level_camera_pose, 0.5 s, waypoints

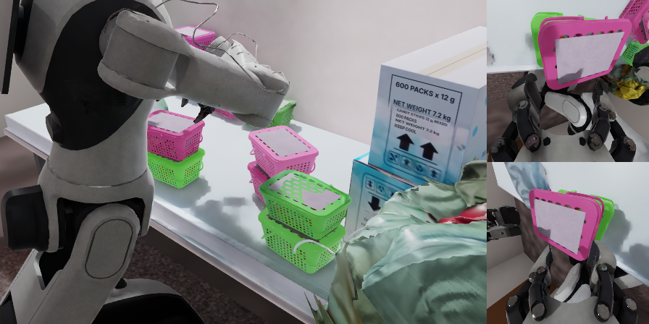R -163 585 1364, -45 78 43, 73 60 -33, 56. L -309 587 1448, 36 91 -21, 79 -42 -45, 81. Camera 833, -1 49 87, 100 1 0
R459646591455578543573560467056 L423647612536591479579458455081

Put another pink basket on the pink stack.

R458659591458578546571560463056 L424660613535591477577458452080
